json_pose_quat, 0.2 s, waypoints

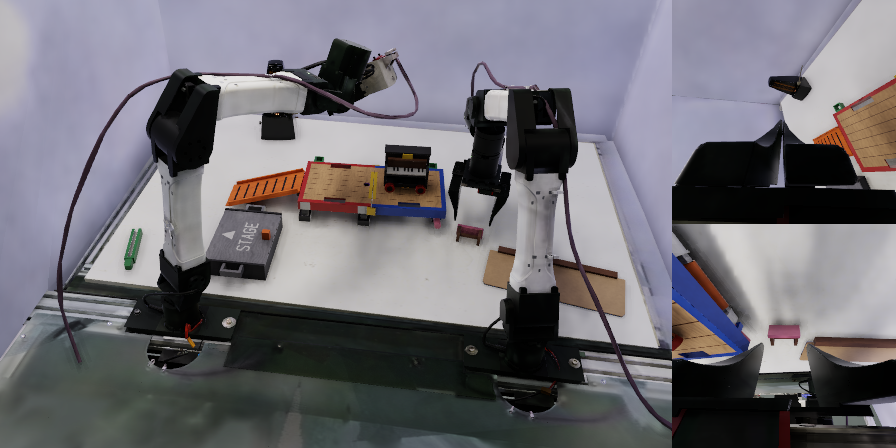R 337 -227 54, 0 0 -100, -15 -99 0, 69. L 433 107 279, 95 11 -29, -21 -46 -86, 0. Camera -714 -79 863, 77 11 -63, 14 -99 0
{"right": {"position": [0.337, -0.227, 0.054], "rotation": [0.001, -0.997, 0.077, 0.002], "gripper": 0.069}, "left": {"position": [0.433, 0.107, 0.279], "rotation": [0.347, -0.702, 0.390, -0.484], "gripper": 0.000}}

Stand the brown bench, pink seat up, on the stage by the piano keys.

{"right": {"position": [0.338, -0.226, 0.048], "rotation": [0.001, -0.997, 0.078, -0.001], "gripper": 0.070}, "left": {"position": [0.434, 0.106, 0.278], "rotation": [0.349, -0.702, 0.389, -0.484]}}
